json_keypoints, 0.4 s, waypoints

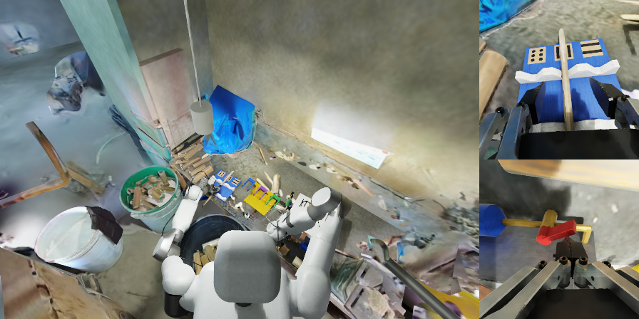R 406 -275 62, 34 -35 -87, 54 83 -12, 0. L 748 201 94, 68 -35 -65, -51 -86 -7, 57. Camera -110 18 1335, 67 2 -74, 4 -100 1
{"right": {"points": [364.4, -233.1, 166.8, 400.1, -283.6, 63.4, 410.9, -266.9, 61.0]}, "left": {"points": [667.1, 242.9, 172.0, 728.6, 167.7, 91.8, 768.0, 233.3, 97.2]}}

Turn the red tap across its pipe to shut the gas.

{"right": {"points": [339.8, -245.4, 165.0, 374.0, -295.9, 61.2, 384.8, -279.2, 58.6]}, "left": {"points": [667.1, 242.9, 172.1, 729.0, 168.2, 92.0, 767.7, 232.7, 97.3]}}
